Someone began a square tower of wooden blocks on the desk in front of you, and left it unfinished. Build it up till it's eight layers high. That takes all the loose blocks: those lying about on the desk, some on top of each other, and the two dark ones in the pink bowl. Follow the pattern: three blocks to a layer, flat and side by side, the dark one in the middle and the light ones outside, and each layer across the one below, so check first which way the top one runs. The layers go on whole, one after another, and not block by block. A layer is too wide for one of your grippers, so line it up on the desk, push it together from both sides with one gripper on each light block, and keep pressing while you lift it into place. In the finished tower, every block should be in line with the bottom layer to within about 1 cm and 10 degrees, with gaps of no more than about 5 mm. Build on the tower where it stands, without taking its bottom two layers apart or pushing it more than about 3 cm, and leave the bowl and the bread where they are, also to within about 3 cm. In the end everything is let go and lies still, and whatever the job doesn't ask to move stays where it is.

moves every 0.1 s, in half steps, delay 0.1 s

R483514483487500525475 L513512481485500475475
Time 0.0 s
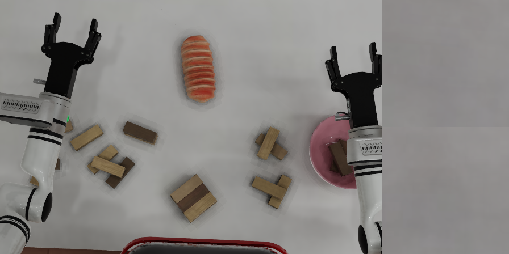C576 R572721343492494600599493507062e579686224 L448719357519496598598495481062e427684237

R468526465474500547475 L526526463468500449475
R454538446453498560484 L534532450457502440483
R445544436439496567500 L534532448451502440500
R439542433435498559500 L534530450450500446500
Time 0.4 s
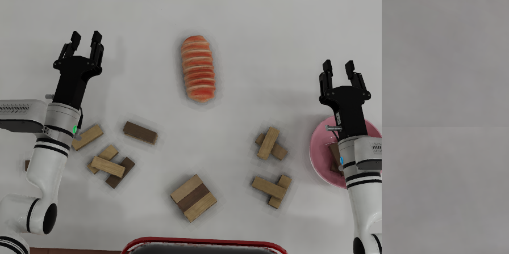C576 R564729334489521597593536503038e580684210 L454726348522516596587453488038e424684226

R439542437432498549500 L536528452448500450500
R445536440431500535500 L534528454446496454500
R449536440431502521500 L530526455446494458500
R447538438432502505500 L532524455446492460500
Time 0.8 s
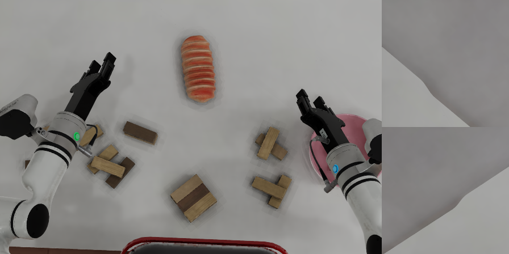C576 R552738321479560577581555479038e578684206 L461732339529544585567427515038e424684218

R445538438434500493500 L530524457446492466500
R443538436439500471500 L530526457445492474500
R439540437444498454500e462508640 L532524459445492480500
R442532447458498450500e484490645 L534524456443492486500e483500575
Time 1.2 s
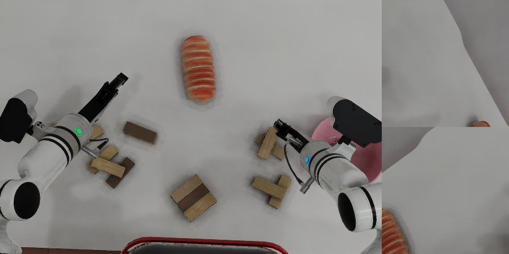C576 R541748307493590542586527456038e567687223 L467739329536568564549428549038e430686223

R462526458471494443500 L534526456442492493500e468490594
R485514479486494465500 L530528453438496507500
R494502496497494486500 L532530451432492511500
R506502500e525488527 L532528453419484524500
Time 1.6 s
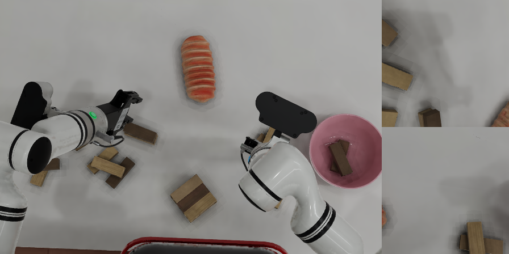C576 R536751302515594531590500456038e564685243 L474745319532590530542458580038e432682245

Re531484533 L530528453408480536500e581388711
R506498502 L521508475443490525500e556412636
L498500490475494515500e527452561
L494498498494498504500
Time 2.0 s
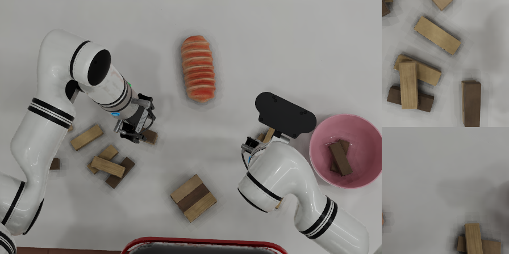C576 R537751302515594531590500457038e567683246 L478748313517598494538499593038e440671269

hold
hold
hold
hold
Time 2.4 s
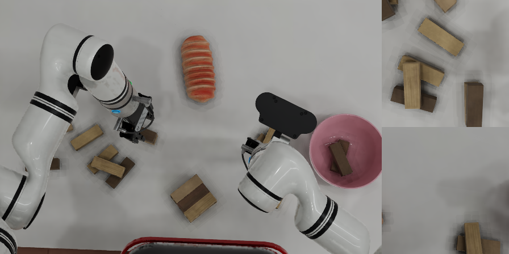C576 R537751302515594531590500456038e567683246 L478749313517598494538499593038e440670270

hold
hold
R505518514 L492522502
R509534528 L484544507
R515550531e519486525 L478564505
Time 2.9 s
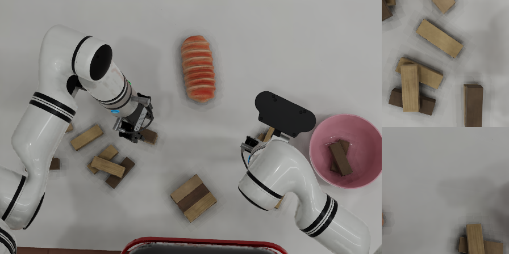C576 R537754304515594531590500457038e568683247 L476752314517598494538499593038e441670270

R515556531e519484529 L480572505
R515544519500498498495 L490556500498500502495
R506530506500500500495 L500534498498500502495e504490510
R500516500500500500479 L506514500500500500479e498492508
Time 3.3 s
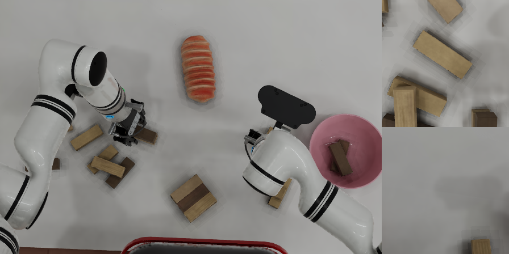C576 R539763309515594531590500457034e570680251 L474763314517598493538500593034e441670270

R500508498500500500481e513486521 L496506502500500500481
R500502500500500500488e517482527 L498500504500500500488
R500500500500498500494 L498500502500500500495
R500476500500500500479 L500476502502500500480
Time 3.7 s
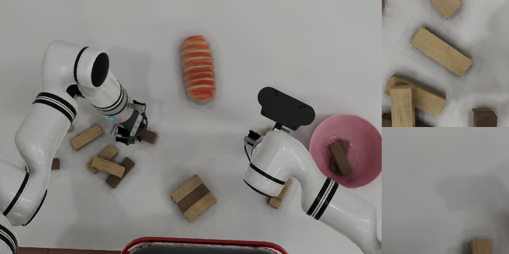C576 R539764308515594531590500456021e572679254 L474764314516598493538501593021e441669271

R500452500500500500479 L500452502502500500480
R500464502500500500480e513482523 L500464502500500500480
R500488502e511486518 L498490500
hold
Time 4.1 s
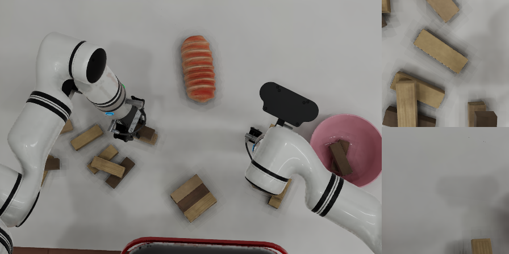C576 R539758308515594531590500456021e573677255 L473758314516598493537500593021e439669271

hold
hold
L525500487500516500490
L551502476500532500490
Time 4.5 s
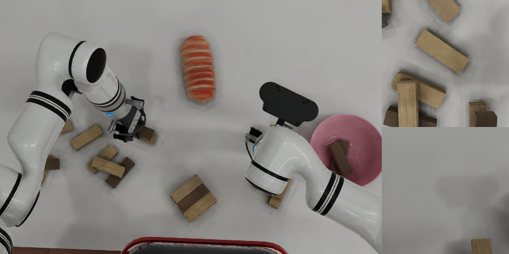C576 R539758308515594531590500457021e573677256 L474758314516598493540500591021e441668271

L584506460500556500490
Re507488514 L598508452500570500490
Re509486518 L584526460500558500490
L559544471500540500490
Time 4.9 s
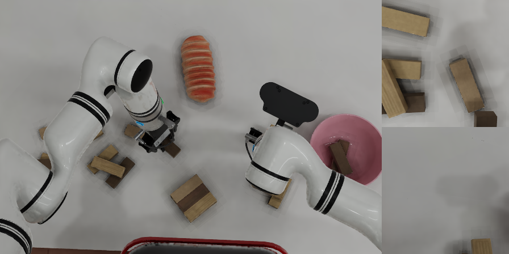C576 R539758308515594531590500457021e574676257 L492760306512598487574499567021e450667273

L523542483500518502505e540482508
L510530492
L494516504500500502514
Re507486516 L498506502500500500507
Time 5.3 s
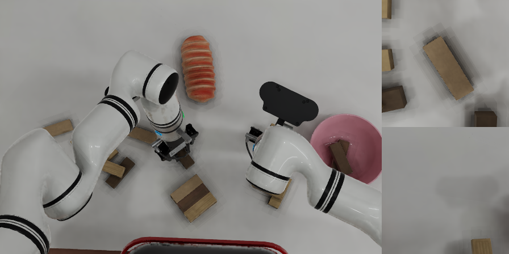C576 R539758308515594531590500456021e574675259 L494767304510598486579500561023e457664274

Re507484518 L504498498
L502496498
R472500501500482500490 L490474498500498502500
R446502502500462500490 L480454497502494504500
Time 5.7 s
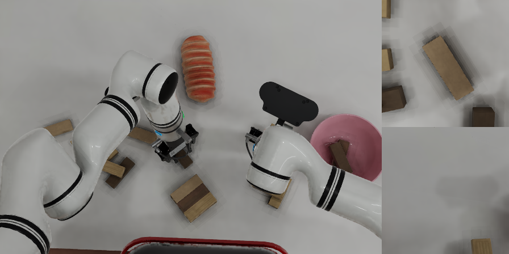C576 R538758309514594532592499461021e575673261 L494765303511598486578500563028e453666273

R420502502500442502490 L437450485506474508509
R414502500500432502490 L401454470511454512509e366536464
R414502502500428502490 L374460464513446515506e366528454
R418502502500428500490 L376462459513448517500
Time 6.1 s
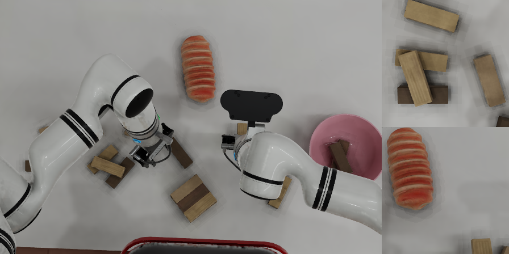C576 R521758309497594534600500508021e573670264 L477755299506600494555501583036e436671268

R420504504500428500490 L405470470509460512500
R416506504500428500490 L435478479506476506500
R434524505500446500490 L468488491504488504500
R450542502498464500490 L488496497
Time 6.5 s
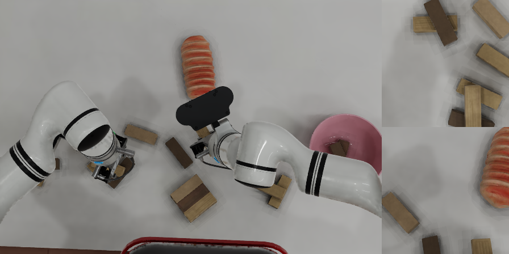C576 R504760310481594530583499555021e570666269 L462751295500600500536500593036e423673261

R478542499498484500505
R494530500
R504516500498502500514e494490508
R504508498498500500506e497486512
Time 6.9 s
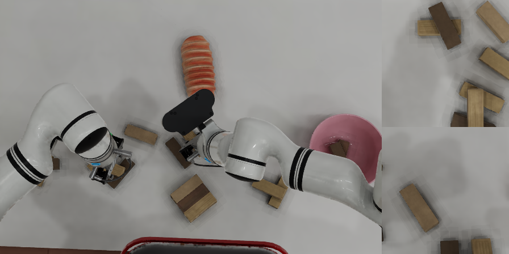C576 R501766309479594527579500561022e565666270 L462750295500600500536500593036e423673260

R504498504
R506496504
R504480502
R504466500
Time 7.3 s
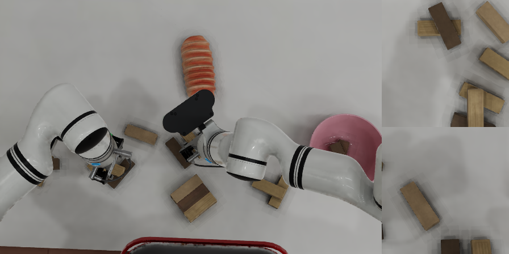C576 R501765309479594527578500562027e566664271 L462750295500600500536500593036e423673260

R502460502
R502462502
R504478500
R504492500
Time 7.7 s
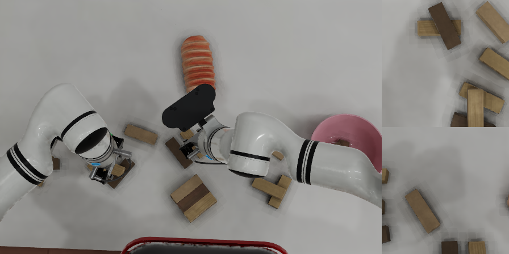C576 R501759310478594527578500562027e568662273 L462750295500600500536500593036e423673260

R504500500
R504500500
R504500500
R504500500
hold
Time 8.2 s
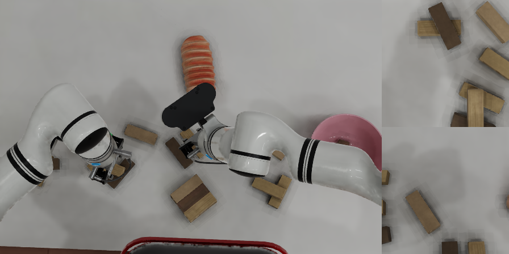C576 R501759310479594527579500562027e568661273 L462750295500600500536500593036e423673260

hold
hold
hold
R504502502488534509473 L490520504
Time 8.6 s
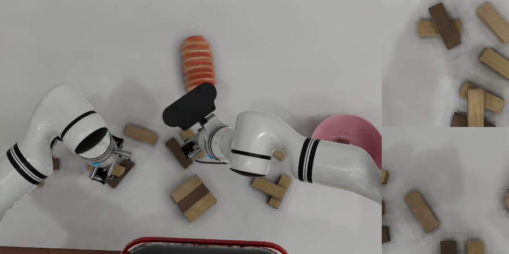C576 R501759310479594527579500562027e568661273 L462750295500600500536500593036e423673260

R508504506477568515473 L482540507
R512508507471580517484 L474558507
R510508506471580519500 L476564507
R510508504471580519500 L486550503
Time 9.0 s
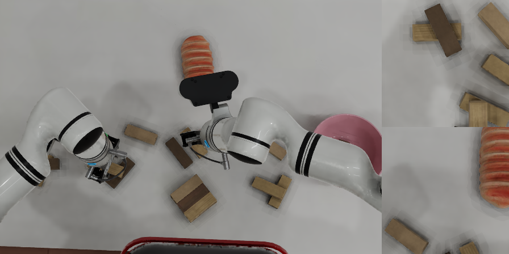C576 R503759311479596521598519511000e567664271 L458760297500600500537500593036e422674258

R510508504471580519500 L496532498
R508508504471580519500 L502516500500500498479
R510508504471578519500 L500506500500500498479
R510508504471578519500 L500502500500500500486
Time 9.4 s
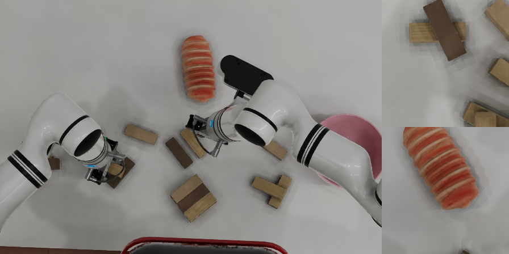C576 R504760313476596514583528452000e567667269 L458764296500600500536500593021e422675257

R512508505471580519500e504504496 L500500500500500500494
R506506502482546511500e504498502 L500476500500500500479
R504504502496510502500 L500452500500500500479
L500464504500502500480
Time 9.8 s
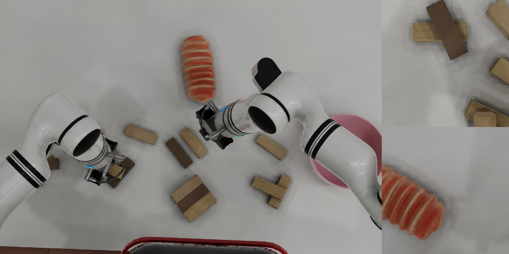C576 R506761314472595511559526424000e567668268 L458762296500600500536500593021e422675257

L500486504
hold
hold
hold
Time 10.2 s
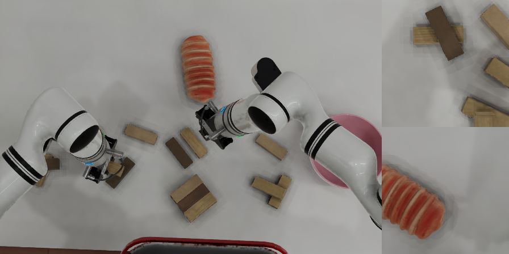C576 R506761314472595511559526424000e567668268 L458758296500600500537500593021e422674259

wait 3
L528502503500514500490
L558502505500528500490
L608504507500552498490
L632508508500572498490
L618526507500560498490
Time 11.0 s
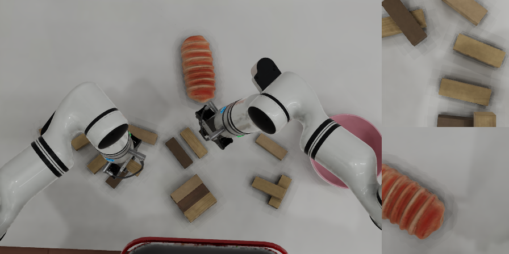C576 R506761313472595511559526424000e567667269 L476759298500600500567500574021e432673265

L584544504500540500490
Re504488510 L538544500500518502505e541488516
Re505486512 L516532499e515490511
R504498506 L496518502502502502514
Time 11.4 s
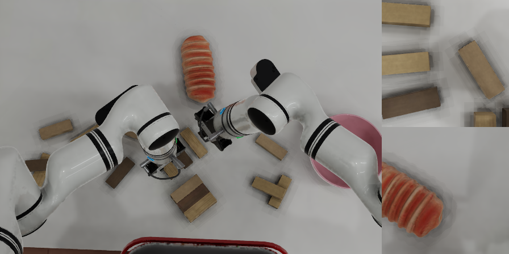C576 R506762313472595511559526424000e567667269 L487767298500600499579500562021e443671269

L498506502500500500506
L502500500
L500496500
L500480500500496500500e485484515
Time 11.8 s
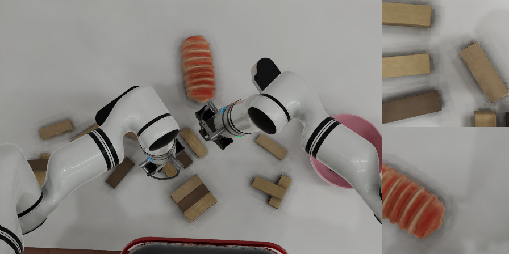C576 R506761313472595511559526424000e567666270 L486767299500600499579500561028e442670270

L500466498500492498500e479478521
L496470498498460494500
L492484494496424490500
Re502490508 L488496491493410488473
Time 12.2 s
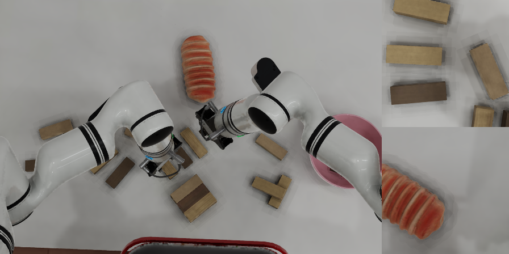C576 R506761313472595511559526424000e568666270 L486762298503600499563499578028e439668271

Re502488510 L489500488493412486473
L489502488491412486484
L490504490491410486500
L492506490493410486500e466524453
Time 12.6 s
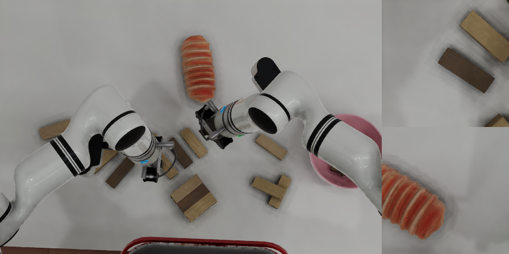C576 R506761314472595511559526424000e568665271 L483762297514599500493501600000e431674263

L495508488493410486500e470524449
R500518498 L492516492495428488500
R500536500 L492522492496442490500
R500538496 L500528492498468494500
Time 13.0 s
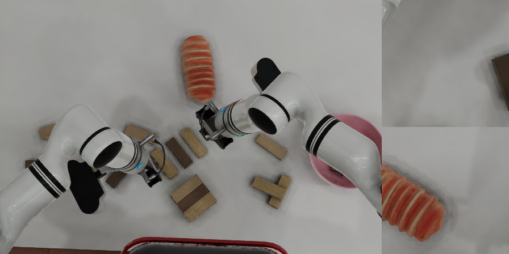C576 R506765314472595511560526424000e567665270 L481765295521598505442508581000e427678254

R500530496 L504530496500490496500
R492516492 L512520503e501492514
R483506487 L516508509e503488528
R477500487e490492508 L521500517
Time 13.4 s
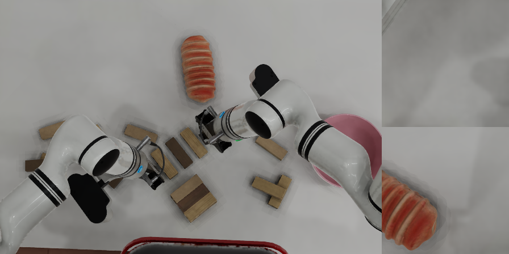C576 R505768313472595511559526423000e564667269 L482769295522597506439509578000e428680252

R475500487e488490511 L519500515
R480498491 L521500511
R485498489 L518498509e507488524
R490498492 L512500503e501490520
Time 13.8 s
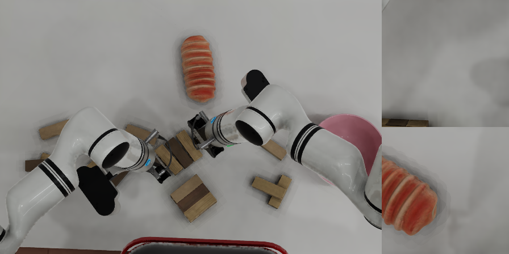C576 R501768310472595511559526423000e563666270 L486769298522597506438509578000e430678257

R496500496 L502500504
R496500496
R496500496
R496500496
R496500496
R496500498
R496500498
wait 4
R496500498
R496500496 L504500502
R498486494 L504486500
